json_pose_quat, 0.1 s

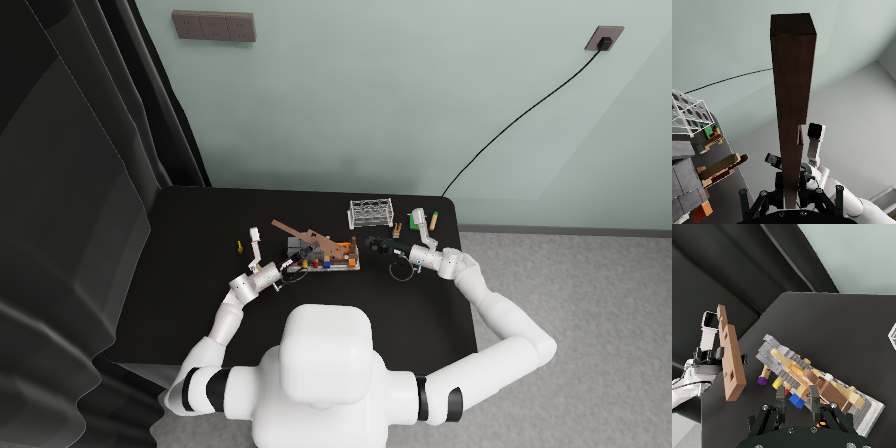R 504 -135 198, 39 90 -21, 68 -43 -59, 24. L 467 45 222, 55 -81 20, -45 -9 89, 14. Camera -137 -11 1309, 53 0 -85, 3 -100 3
{"right": {"position": [0.504, -0.135, 0.198], "rotation": [0.495, -0.751, -0.197, -0.391], "gripper": 0.024}, "left": {"position": [0.467, 0.045, 0.222], "rotation": [0.673, 0.632, 0.048, 0.382], "gripper": 0.014}}

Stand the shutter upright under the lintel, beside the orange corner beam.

{"right": {"position": [0.514, -0.152, 0.191], "rotation": [0.455, -0.768, -0.180, -0.414], "gripper": 0.025}, "left": {"position": [0.464, 0.050, 0.225], "rotation": [0.670, 0.628, 0.103, 0.384], "gripper": 0.000}}
